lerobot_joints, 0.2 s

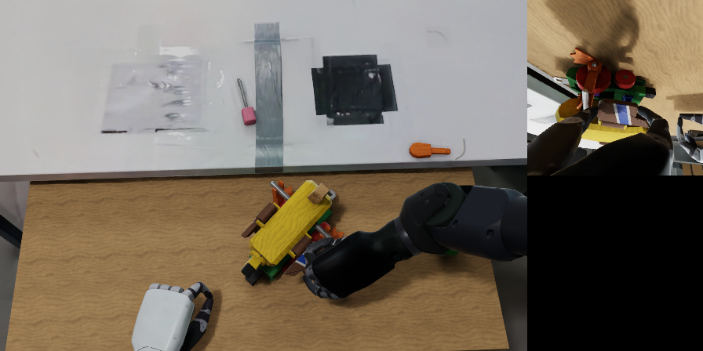R joints -84 -40 122 7 -90 5 -52, 380 -93 46, 44 45 -78, -82 55 -16, 50, tips 0 95 172, 1 162 187, -13 98 116, -31 103 119, -51 105 116. L joints 13 12 -22 -17 66 5 10, 330 74 -9, 49 -71 -51, 77 7 64, 0, tips 37 100 170, 37 123 179, 37 94 119, 53 96 115, 70 102 112. Camera 126 -17 905, 42 2 -91, 4 -100 0
{"right_j1.pos": -84.3, "right_j2.pos": -40.0, "right_j3.pos": 121.6, "right_j4.pos": 7.1, "right_j5.pos": -90.2, "right_j6.pos": 4.8, "right_j7.pos": -52.4, "right_grip.pos": 57, "right_thumb_x.pos": 0.2, "right_thumb_y.pos": 95.0, "right_thumb_z.pos": 172.0, "right_index_x.pos": 1.2, "right_index_y.pos": 162.1, "right_index_z.pos": 187.3, "right_middle_x.pos": -13.1, "right_middle_y.pos": 97.9, "right_middle_z.pos": 116.4, "right_ring_x.pos": -30.8, "right_ring_y.pos": 102.8, "right_ring_z.pos": 119.0, "right_little_x.pos": -51.4, "right_little_y.pos": 104.5, "right_little_z.pos": 115.5, "left_j1.pos": 13.2, "left_j2.pos": 11.8, "left_j3.pos": -21.6, "left_j4.pos": -16.6, "left_j5.pos": 66.3, "left_j6.pos": 5.0, "left_j7.pos": 9.6, "left_grip.pos": 0, "left_thumb_x.pos": 36.9, "left_thumb_y.pos": 99.8, "left_thumb_z.pos": 169.8, "left_index_x.pos": 36.7, "left_index_y.pos": 122.7, "left_index_z.pos": 178.8, "left_middle_x.pos": 37.2, "left_middle_y.pos": 94.0, "left_middle_z.pos": 118.8, "left_ring_x.pos": 53.3, "left_ring_y.pos": 96.2, "left_ring_z.pos": 114.9, "left_little_x.pos": 70.4, "left_little_y.pos": 102.2, "left_little_z.pos": 111.5}

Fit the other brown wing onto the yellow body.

{"right_j1.pos": -78.4, "right_j2.pos": -42.6, "right_j3.pos": 120.0, "right_j4.pos": 6.7, "right_j5.pos": -95.4, "right_j6.pos": 15.3, "right_j7.pos": -49.9, "right_grip.pos": 1, "right_thumb_x.pos": 0.2, "right_thumb_y.pos": 94.8, "right_thumb_z.pos": 172.1, "right_index_x.pos": 1.2, "right_index_y.pos": 162.1, "right_index_z.pos": 187.3, "right_middle_x.pos": -13.1, "right_middle_y.pos": 97.9, "right_middle_z.pos": 116.4, "right_ring_x.pos": -30.8, "right_ring_y.pos": 102.8, "right_ring_z.pos": 119.0, "right_little_x.pos": -51.4, "right_little_y.pos": 104.5, "right_little_z.pos": 115.5, "left_j1.pos": 13.2, "left_j2.pos": 11.8, "left_j3.pos": -21.6, "left_j4.pos": -16.6, "left_j5.pos": 66.3, "left_j6.pos": 5.0, "left_j7.pos": 9.6, "left_grip.pos": 0, "left_thumb_x.pos": 36.9, "left_thumb_y.pos": 99.5, "left_thumb_z.pos": 170.0, "left_index_x.pos": 36.7, "left_index_y.pos": 122.3, "left_index_z.pos": 178.6, "left_middle_x.pos": 37.2, "left_middle_y.pos": 94.0, "left_middle_z.pos": 118.8, "left_ring_x.pos": 53.3, "left_ring_y.pos": 96.3, "left_ring_z.pos": 114.8, "left_little_x.pos": 70.4, "left_little_y.pos": 102.2, "left_little_z.pos": 111.4}
